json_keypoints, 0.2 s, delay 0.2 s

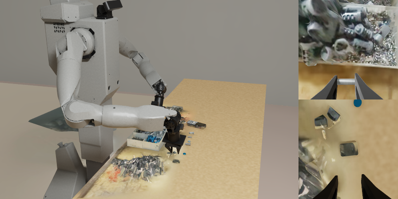R 601 -275 83, -1 32 -95, 100 -2 -1, 32. L 363 118 52, 3 -54 -84, -100 -8 1, 23. Camera 973 -1651 874, -33 88 -34, 94 35 0
{"right": {"points": [602.0, -312.5, 196.4, 574.9, -274.2, 82.9, 627.0, -275.1, 82.2]}, "left": {"points": [359.7, 182.1, 152.7, 341.6, 116.0, 51.9, 384.9, 119.5, 51.2]}}

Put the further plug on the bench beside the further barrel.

{"right": {"points": [602.0, -312.4, 196.3, 574.3, -274.2, 82.8, 627.3, -275.0, 82.0]}, "left": {"points": [423.3, 188.8, 176.6, 412.6, 123.6, 74.9, 447.7, 126.8, 75.3]}}
